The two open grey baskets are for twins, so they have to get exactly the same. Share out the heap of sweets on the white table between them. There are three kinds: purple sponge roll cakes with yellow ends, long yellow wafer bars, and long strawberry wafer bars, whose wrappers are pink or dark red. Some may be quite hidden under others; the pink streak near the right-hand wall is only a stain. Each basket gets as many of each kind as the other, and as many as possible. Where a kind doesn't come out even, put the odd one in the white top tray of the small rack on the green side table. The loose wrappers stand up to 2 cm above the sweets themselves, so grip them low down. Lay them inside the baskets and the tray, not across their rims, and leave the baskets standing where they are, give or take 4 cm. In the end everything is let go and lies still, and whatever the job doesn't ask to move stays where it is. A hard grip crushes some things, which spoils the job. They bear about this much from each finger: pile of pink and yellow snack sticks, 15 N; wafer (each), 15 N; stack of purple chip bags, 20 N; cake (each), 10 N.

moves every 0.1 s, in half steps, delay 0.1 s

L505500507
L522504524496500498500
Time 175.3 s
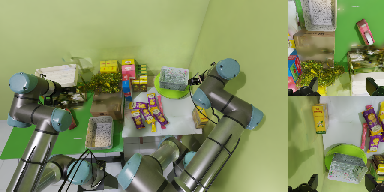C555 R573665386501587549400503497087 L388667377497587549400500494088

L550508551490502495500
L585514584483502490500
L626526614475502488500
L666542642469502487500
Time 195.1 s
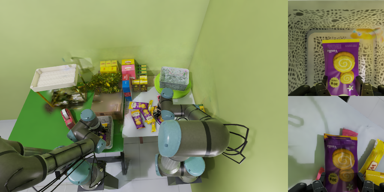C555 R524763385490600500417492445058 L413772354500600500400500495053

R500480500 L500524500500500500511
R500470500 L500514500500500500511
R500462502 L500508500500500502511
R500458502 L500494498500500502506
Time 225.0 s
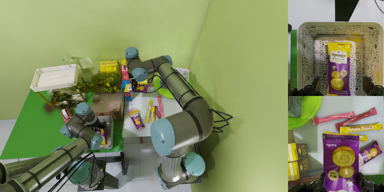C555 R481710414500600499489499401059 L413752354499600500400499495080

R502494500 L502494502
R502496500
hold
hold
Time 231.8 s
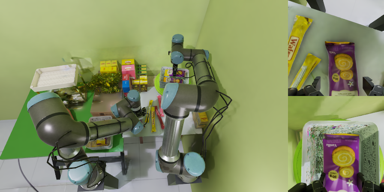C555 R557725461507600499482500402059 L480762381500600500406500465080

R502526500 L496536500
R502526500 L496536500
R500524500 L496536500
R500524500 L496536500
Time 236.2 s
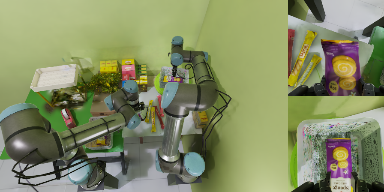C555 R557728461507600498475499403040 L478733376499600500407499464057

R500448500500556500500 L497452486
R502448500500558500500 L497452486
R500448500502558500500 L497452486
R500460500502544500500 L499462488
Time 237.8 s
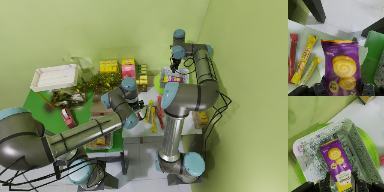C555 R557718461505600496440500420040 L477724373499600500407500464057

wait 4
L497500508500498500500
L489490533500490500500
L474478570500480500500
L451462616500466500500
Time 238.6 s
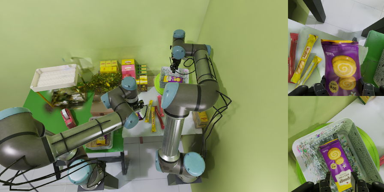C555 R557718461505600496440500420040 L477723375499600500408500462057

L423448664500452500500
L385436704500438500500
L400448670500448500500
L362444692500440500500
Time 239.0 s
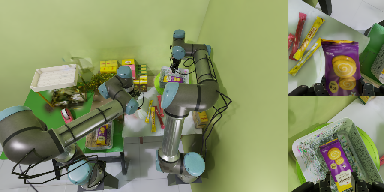C555 R557718461505600496440500420040 L469718392499600500415500447057

L318440710500432500500
L344452671500444500500
L292448688500434500500
L339462636500452500500
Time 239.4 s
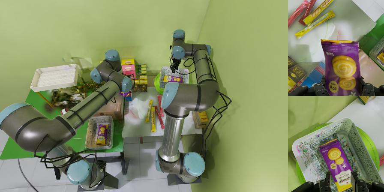C555 R557718461505600495440499420040 L451711415500600500432500427057

L281458653500440500500
L327468613500454500500
L262464627500442500500
L313474593500456500500
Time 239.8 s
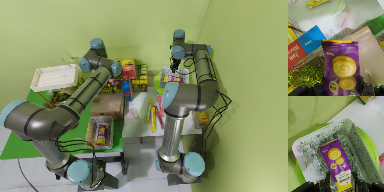C555 R557718461505600496440500420040 L429707432500600500450500413057

L248470602500444500500
L303478572500456500500
L240476573500446500500
L299482550500458500500
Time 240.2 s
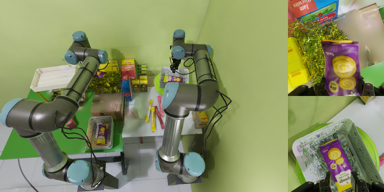C555 R557718461505600496440500420040 L403703444500600500469500405057

L245480545500450500500
L210480530500444500500
L259486520500454500500
L245488505500452500500
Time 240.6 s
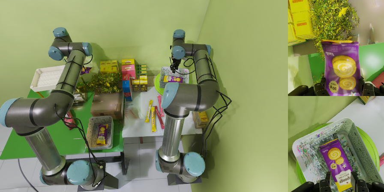C555 R557718461505600496440500420040 L369700451500600500492500400057

L256490492500454500500
L273492481500458500500
L315494479500466500500
L375496483500476500500
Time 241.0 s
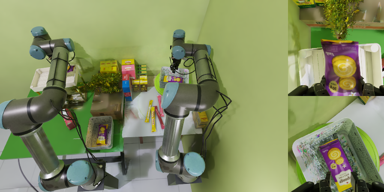C555 R557718461505600496440500420040 L341699450500600500510500401057

L425498489500486500500
L460500494500492500500
L480500496
L490500499
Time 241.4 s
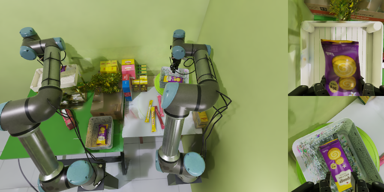C555 R557718461505600496440500420040 L332699449500600500516500401057

L496500500
hold
hold
hold
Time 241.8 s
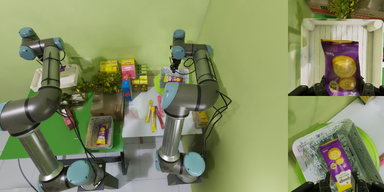C555 R557718461505600496440500420040 L331699449500600500516500401057

hold
R498500498
R489502487502508500500
R476506472504518500500
R458510452506530501500
R442512432508542501500
R430518413510552501500
R419524394512562503500
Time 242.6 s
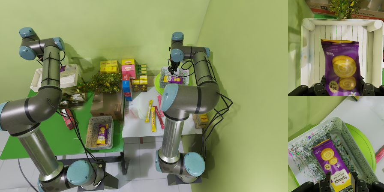C555 R553719456505600497432501427040 L332699449500600500516500401057

R413530380512568503500
R410536365512572505500
R411540357512574505500
R415544354511574507500
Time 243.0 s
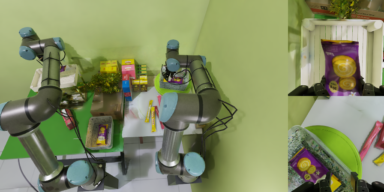C555 R543723443503600501415503448040 L332699449500600500516500401057

R421546354511572507500
R430546363509566509500
R441542376507558509500
R451536395507548507500
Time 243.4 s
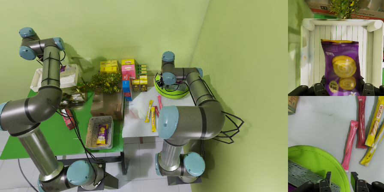C555 R533729424501600505402502479040 L332699449500600500516500401057

R465528421506536505500
R477518448504522502500
R487510469502512502500
R493504483500506502500
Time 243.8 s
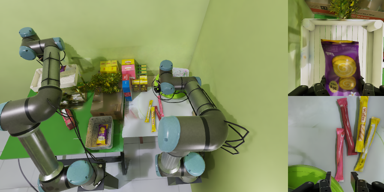C555 R529732415500600507400500492040 L332699449500600500516500401057

R497500492
R498500496
hold
hold
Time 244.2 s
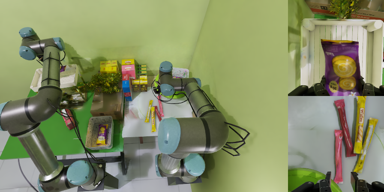C555 R528732414499600507400500494040 L332699449500600500516500401057

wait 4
R500528504
R499592506
R500654504
R500668500
R500636498
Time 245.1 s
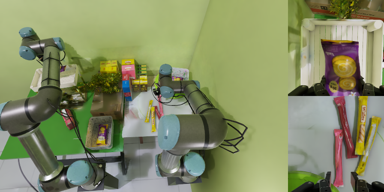C555 R528744414499600506400500494040 L332699449500600500516500401057

R500590496
R500550496
R500526498
R500512500
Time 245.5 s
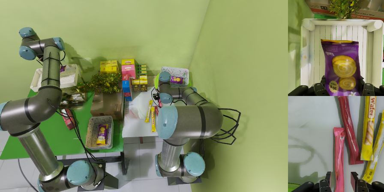C555 R528754414499600506400500494040 L332699449500600500516500401057

R500506500
hold
hold
hold
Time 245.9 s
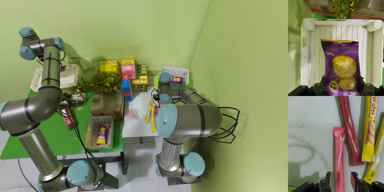C555 R528756414499600506400500494040 L332699449500600500516500401057

R500496500
R500496500
R500496500
R500496502
R500496502
hold
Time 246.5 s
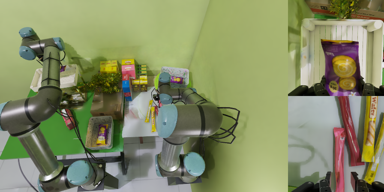C555 R528755414499600506400500494040 L332699449500600500516500401057

hold
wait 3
R500514502500500500494 L500504500
R498526504500500500494 L500510498
R498530504500500500494 L500510498
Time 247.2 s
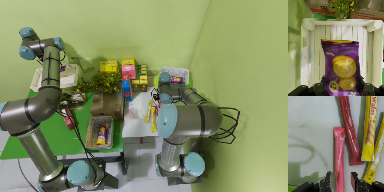C555 R528755414499600507400500494040 L332699449500600500516500401057

R498538504 L498514498
R497542506 L498514498
R497540506 L498514498
R497542506 L498516498500502500500
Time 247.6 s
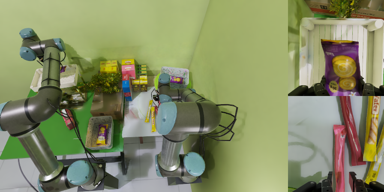C555 R528759415499600507400500494034 L332701449500600500516500401057

R498546504 L498516498
R500542502 L498514498
R500544500 L498514498
R500546498 L498516498
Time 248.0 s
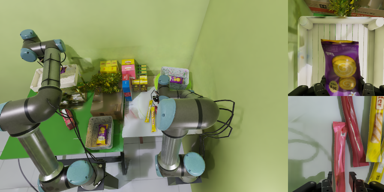C555 R528763416499600507400500494034 L331702448500600500516500401057

R500542496 L498514498
R500532496500500500483 L498516498500502500500
R500522496500500500483 L498518498
R500512498500500500483 L500518500
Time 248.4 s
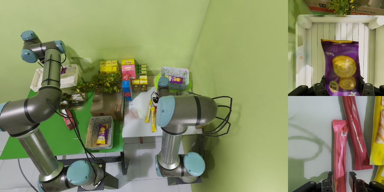C555 R528768416499600507400500494034 L331704448500600500516500401057

R500508498 L500520500
R500506498 L500520500
R500504498 L500522500
R503502486 L500522500
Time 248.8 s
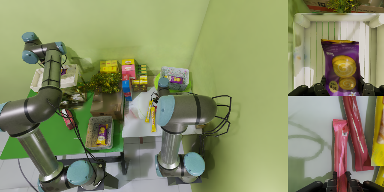C555 R528769416499600507400500494018 L331706448500600500515500401057

R506500474 L500520500
R509498469 L500518500
R513494465 L500518500
R514492461 L500516500
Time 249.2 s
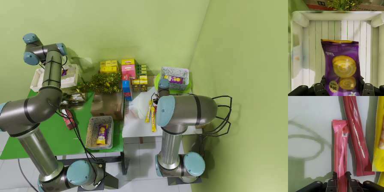C555 R529770413499600507400500494018 L331708448500600500515500401057

R513492463 L500516500
R514492461 L500516500
R514492459 L500518500
R513492463 L500516500
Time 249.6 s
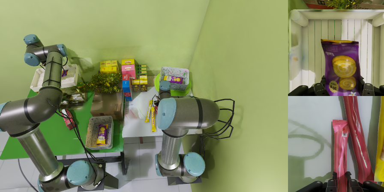C555 R530769408499600506400500494018 L331710448500600500515500401057

R514492461 L500518500
R516492459 L500518498
R513492463 L500518498
R513482465 L500520500
